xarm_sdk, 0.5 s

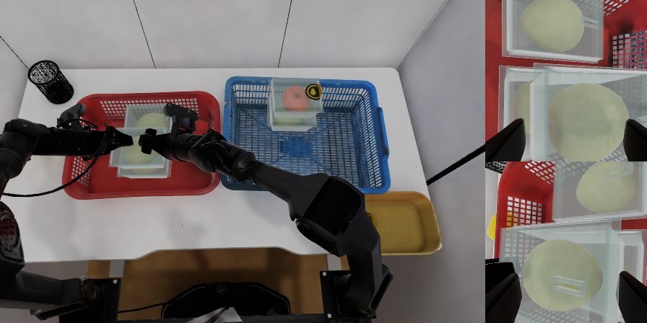R 338 149 162, 41 62 -67, 7 -75 -65, 69. L 342 246 153, 32 -56 -76, 0 -81 59, 69. Camera -21 -21 902, 39 -4 -92, -3 -100 3
right.set_servo_cartesian([338.2, 149.5, 162.2, -135.8, -20.7, -13.7])
right.set_gripper_position(589)
left.set_servo_cartesian([341.6, 246.2, 153.3, 142.3, -14.8, 11.2])
left.set_gripper_position(592)

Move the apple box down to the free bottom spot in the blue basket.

right.set_servo_cartesian([331.7, 114.2, 184.4, -138.8, -18.6, -15.3])
right.set_gripper_position(658)
left.set_servo_cartesian([330.6, 260.1, 184.3, 143.1, -15.3, 9.3])
left.set_gripper_position(656)
